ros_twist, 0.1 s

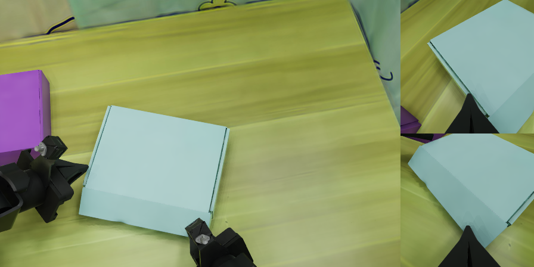R 250 7 42, 75 33 -57, 41 -91 1, 0. L 393 166 63, 39 -69 -62, -88 -48 -2, 0. Camera 106 25 775, 40 -9 -91, -21 -98 0

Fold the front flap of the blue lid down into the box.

right_twist: {linear: {x: 0.027, y: -0.004, z: -0.043}, angular: {x: 0.00, y: 0.00, z: 0.00}}
right_gripper: {position: 0.000}
left_twist: {linear: {x: -0.001, y: 0.000, z: 0.003}, angular: {x: 0.00, y: 0.00, z: 0.00}}
left_gripper: {position: 0.000}
